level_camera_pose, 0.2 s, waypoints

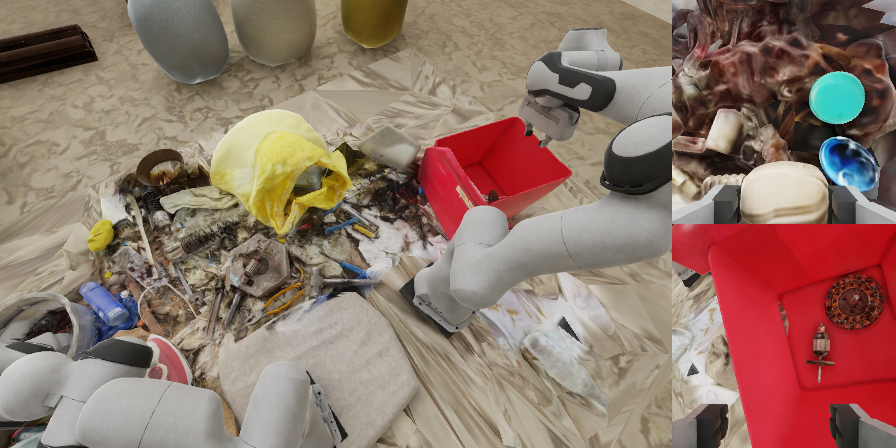R 637 648 627, 7 94 -33, -10 34 94, 60. L -901 974 -14, -16 99 -2, 73 13 67, 46. Camera 1051, 0 90 44, 100 0 0
R659662407507594467490534594060 L275744247484599498573513567046

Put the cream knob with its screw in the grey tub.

R659662407507594467490534594061 L271742245479598501573515567041
